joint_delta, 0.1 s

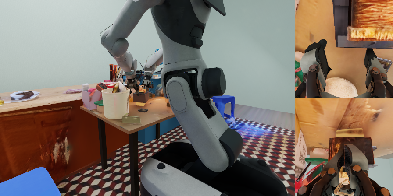R joints -15 -65 -34 -50 118 42 15, 405 -149 91, -13 45 -88, -96 -27 0, 0. L joints 48 -72 -17 -75 54 -7 -52, 366 12 101, 16 -29 -94, -90 -44 -1, 60. Camera -515 811 352, 66 -71 -23, -74 -68 0

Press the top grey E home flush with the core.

R494497501506497496517500 L499497500502500501499501
